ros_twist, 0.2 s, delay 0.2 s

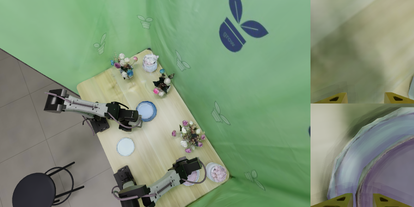R 347 -298 28, 26 -17 -95, -20 -97 12, 15. L 162 67 49, 7 -35 -93, -53 -81 27, 28. Camera 251 -92 1035, 11 21 -97, 88 -47 0

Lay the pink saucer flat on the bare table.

right_twist: {linear: {x: 0.001, y: 0.000, z: -0.004}, angular: {x: 0.00, y: 0.00, z: 0.00}}
right_gripper: {position: 0.015}
left_twist: {linear: {x: -0.025, y: -0.029, z: 0.005}, angular: {x: -0.02, y: 0.01, z: -0.29}}
left_gripper: {position: 0.029}
